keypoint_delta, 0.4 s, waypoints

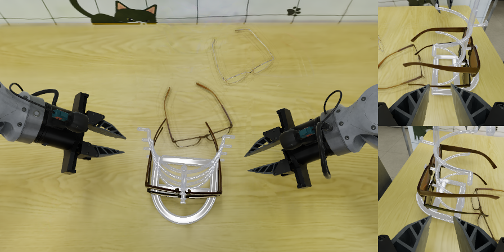R 117 707 172, -76 63 -13, -17 0 98, 26. L -131 695 201, 77 64 -5, -6 0 -100, 25. Camera 849, 0 95 32, 100 0 0

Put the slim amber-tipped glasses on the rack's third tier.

R474576641529494445508508447 L480554583518488551491488558
